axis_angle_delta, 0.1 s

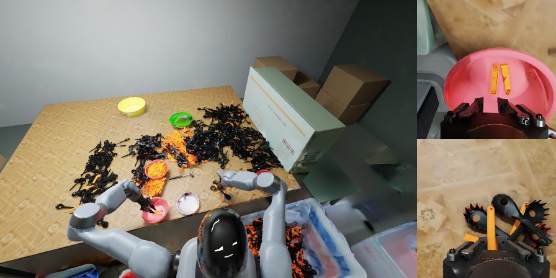R 595 -37 28, 23 18 -95, 73 -69 5, 15. L 358 413 72, -10 -47 -88, 99 -4 -10, 23. Camera -109 45 1310, 70 2 -71, 7 -100 3

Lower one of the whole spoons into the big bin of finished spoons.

right position: -0.1 0.1 0.1; rotation: 0.78 -0.61 0.15 0.1; gripper: 0.0
left position: 0.4 -0.1 2.6; rotation: -0.38 -0.92 0.05 0.9; gripper: 2.4
